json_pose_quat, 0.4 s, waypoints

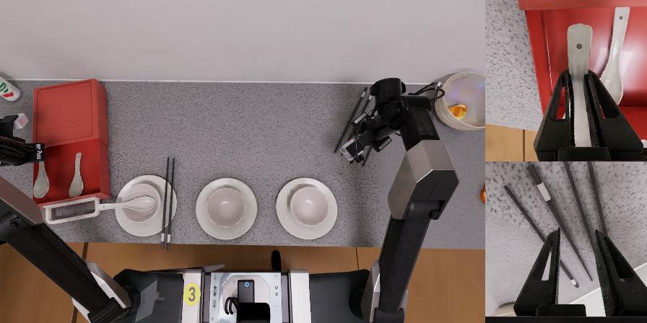R 447 -335 95, 13 -1 -99, 75 65 9, 28. L 367 575 111, 11 6 -99, 18 -98 -4, 14. Camera 151 11 843, 28 0 -96, 1 -100 1
{"right": {"position": [0.447, -0.335, 0.095], "rotation": [0.062, 0.418, 0.906, 0.024], "gripper": 0.028}, "left": {"position": [0.367, 0.575, 0.111], "rotation": [0.027, -0.994, -0.088, -0.058], "gripper": 0.014}}

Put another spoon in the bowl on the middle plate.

{"right": {"position": [0.489, -0.335, 0.095], "rotation": [0.166, 0.249, 0.953, -0.042]}, "left": {"gripper": 0.000}}
